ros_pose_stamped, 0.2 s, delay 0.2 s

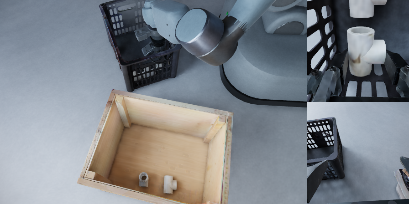R 302 -332 398, 79 21 -57, 27 -96 2, 101. L 317 90 54, -11 2 -99, 40 -91 -6, 46. Camera 306 713 862, 5 -45 -89, -100 -6 -2
right_pose: {position: {x: 0.3020, y: -0.3317, z: 0.3980}, orientation: {x: -0.878, y: -0.125, z: -0.459, w: 0.056}}
right_gripper: {position: 0.1014}
left_pose: {position: {x: 0.3170, y: 0.0904, z: 0.0537}, orientation: {x: -0.977, y: -0.208, z: 0.050, w: 0.022}}
left_gripper: {position: 0.0464}

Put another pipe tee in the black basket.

left_pose: {position: {x: 0.3158, y: 0.0904, z: 0.0366}, orientation: {x: -0.977, y: -0.206, z: 0.050, w: 0.022}}
left_gripper: {position: 0.0362}
